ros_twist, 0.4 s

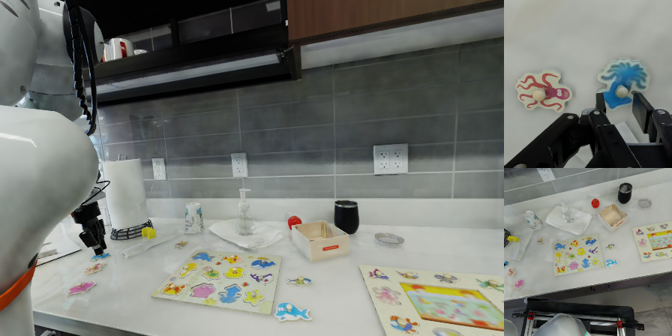R 340 481 32, 13 -12 -98, 67 74 -1, 29. Camera -8 -313 352, 88 46 -11, 46 -89 -7

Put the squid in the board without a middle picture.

twist: {linear: {x: -0.002, y: 0.001, z: -0.002}, angular: {x: 0.00, y: 0.00, z: 0.00}}
gripper: {position: 0.029}
